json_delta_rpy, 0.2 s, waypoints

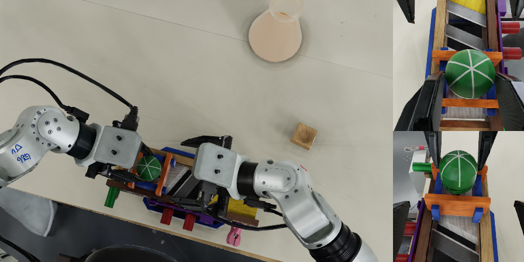R 229 7 164, -1 88 -47, 100 1 0, 81. L 226 69 159, -5 -71 -70, -100 6 1, 38. Camera 102 -44 918, 25 6 -97, 22 -98 0

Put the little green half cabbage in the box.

{"right": {"position": {"x": 0.0, "y": 0.0, "z": 0.1}}, "left": {"position": {"x": -0.6, "y": -0.5, "z": -2.3}, "rotation": {"roll": 0.0, "pitch": 0.3, "yaw": 0.3}, "grip": 0.43}}
